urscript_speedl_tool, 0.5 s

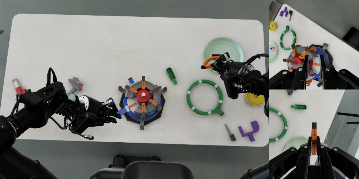R 299 1065 317, -39 82 42, -36 -56 75, 12. L -67 1071 126, 64 75 -15, -69 48 -55, 23. Camera 1358, 0 98 21, 100 0 0

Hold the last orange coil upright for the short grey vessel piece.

speedl(in_tool([-0.029, -0.007, -0.005, 0.00, -0.03, 0.03]), a=5) # right
rq_move(255) # right
speedl(in_tool([0.000, 0.000, 0.000, 0.00, 0.00, 0.00]), a=5) # left
rq_move(187) # left
